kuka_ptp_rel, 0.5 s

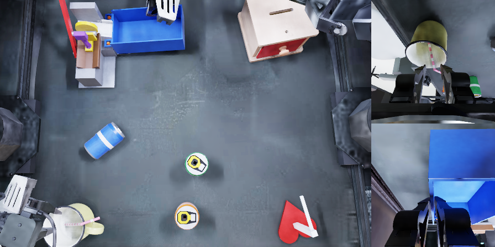R joints -36 43 -27 26 48 -48, 310 89 67, 0 55 -83, -100 1 1, 3. L joints -59 -29 57 30 38 -66, -195 280 123, -22 -49 -84, 96 -26 -9, 25. Camera -108 3 744, 18 0 -98, -2 -100 0

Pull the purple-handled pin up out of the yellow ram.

R: PTP_REL {A1 -0.12, A2 -0.05, A3 0.06, A4 0.06, A5 0.03, A6 -0.15}
R: GRIP(0.0)
L: PTP_REL {A1 -9.06, A2 3.83, A3 -0.80, A4 12.80, A5 18.04, A6 -27.31}
L: GRIP(26.3)
